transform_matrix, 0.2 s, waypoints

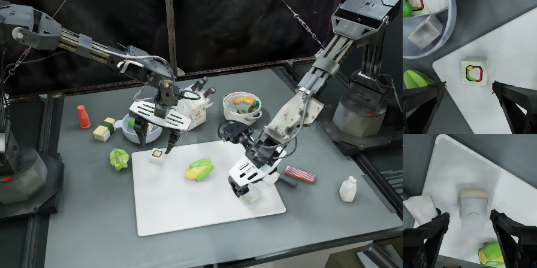R -138 -80 30, 28 11 -95, -42 91 -2, 61. L 25 124 62, 11 17 -98, -51 -84 -20, 57. Camera -673 174 708, 73 -18 -66, -24 -97 0
right matrix: -0.864 -0.420 0.277 -0.138 -0.405 0.907 0.112 -0.080 -0.298 -0.016 -0.954 0.030; gripper: 0.061
left matrix: 0.855 -0.507 0.109 0.025 -0.518 -0.839 0.168 0.124 0.006 -0.200 -0.980 0.062; gripper: 0.057

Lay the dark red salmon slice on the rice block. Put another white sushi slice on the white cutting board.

right matrix: -0.846 -0.460 0.270 -0.142 -0.437 0.888 0.143 -0.086 -0.305 0.003 -0.952 0.066; gripper: 0.051
left matrix: 0.752 -0.643 0.148 0.033 -0.658 -0.747 0.094 0.118 0.050 -0.168 -0.985 0.094; gripper: 0.046
